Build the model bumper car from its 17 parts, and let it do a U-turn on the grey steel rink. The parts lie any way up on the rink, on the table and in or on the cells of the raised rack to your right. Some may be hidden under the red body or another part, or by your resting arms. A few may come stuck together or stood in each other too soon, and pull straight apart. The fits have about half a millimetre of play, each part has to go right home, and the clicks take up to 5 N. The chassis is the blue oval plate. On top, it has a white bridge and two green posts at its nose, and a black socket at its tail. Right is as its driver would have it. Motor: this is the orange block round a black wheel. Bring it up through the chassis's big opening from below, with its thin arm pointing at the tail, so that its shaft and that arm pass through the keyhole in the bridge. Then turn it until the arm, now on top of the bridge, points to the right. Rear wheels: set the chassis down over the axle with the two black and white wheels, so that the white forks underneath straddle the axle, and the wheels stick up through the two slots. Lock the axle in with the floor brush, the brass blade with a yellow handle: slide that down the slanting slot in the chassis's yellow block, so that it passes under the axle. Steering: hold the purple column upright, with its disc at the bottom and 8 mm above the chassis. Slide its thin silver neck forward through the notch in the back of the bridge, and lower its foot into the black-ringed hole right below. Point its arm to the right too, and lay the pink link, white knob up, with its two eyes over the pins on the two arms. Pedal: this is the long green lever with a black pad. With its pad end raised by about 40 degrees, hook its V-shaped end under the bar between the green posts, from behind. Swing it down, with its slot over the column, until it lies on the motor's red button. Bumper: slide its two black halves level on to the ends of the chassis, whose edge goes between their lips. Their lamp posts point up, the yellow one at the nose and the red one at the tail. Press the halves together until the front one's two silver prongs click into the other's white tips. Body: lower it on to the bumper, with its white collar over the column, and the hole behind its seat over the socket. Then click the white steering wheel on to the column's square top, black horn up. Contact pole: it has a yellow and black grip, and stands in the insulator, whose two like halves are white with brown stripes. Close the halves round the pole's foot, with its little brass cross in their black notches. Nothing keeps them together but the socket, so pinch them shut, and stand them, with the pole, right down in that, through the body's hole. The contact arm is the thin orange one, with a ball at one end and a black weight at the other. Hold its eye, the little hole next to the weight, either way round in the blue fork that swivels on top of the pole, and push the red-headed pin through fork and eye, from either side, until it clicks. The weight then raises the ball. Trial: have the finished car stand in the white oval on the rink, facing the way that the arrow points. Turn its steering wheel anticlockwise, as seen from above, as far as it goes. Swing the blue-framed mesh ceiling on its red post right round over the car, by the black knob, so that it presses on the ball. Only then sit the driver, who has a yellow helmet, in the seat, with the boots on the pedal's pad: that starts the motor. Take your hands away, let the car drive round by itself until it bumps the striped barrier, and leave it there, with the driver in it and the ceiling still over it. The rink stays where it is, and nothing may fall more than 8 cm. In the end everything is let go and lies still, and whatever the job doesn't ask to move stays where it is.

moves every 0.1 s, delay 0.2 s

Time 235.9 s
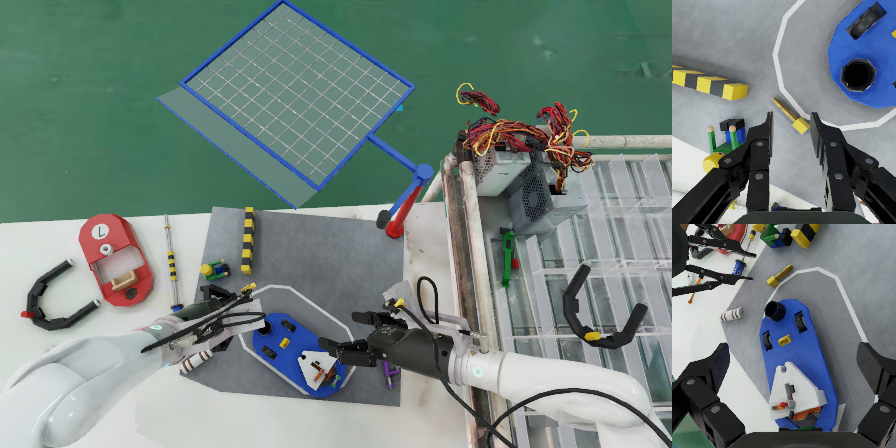C570 R508700270423558527563558551098e593617195 L461714283521592534528528408030e416594205

L496503505498483494500
L496504505498483494500
L495505504497483494500
L496505504497484494500
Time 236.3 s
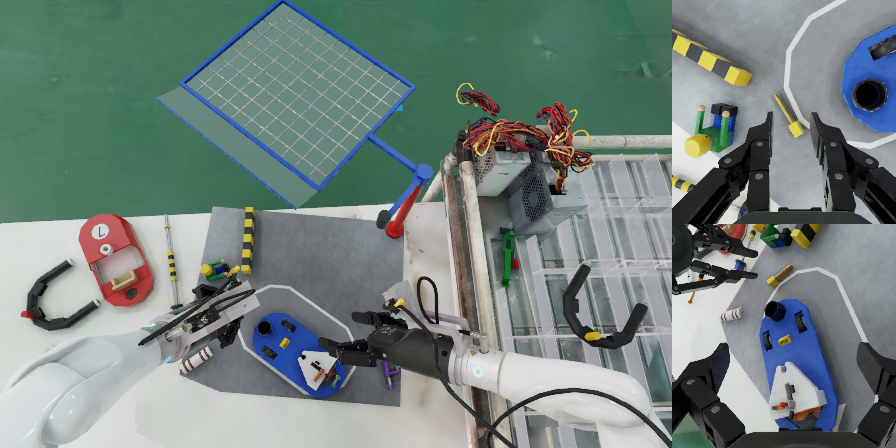C570 R508700270423558527563558551098e593617195 L461716284521591535554519418030e416595205

L498504503497483494500
L499504503497483493500
L497505504498484494500
L497506503497482493500
